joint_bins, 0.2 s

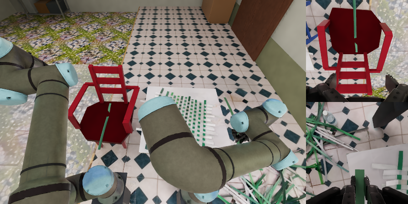R joints 20 -111 134 -113 -90 -58, 233 -472 156, 1 0 -100, 20 98 0, 16. L joints 108 -114 106 -111 -99 17, 382 450 429, 49 1 -87, 1 100 1, 87. Camera -127 -23 908, 64 4 -77, 4 -100 -1

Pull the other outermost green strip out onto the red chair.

128 129 128 128 128 128 0 128 128 128 128 128 128 254
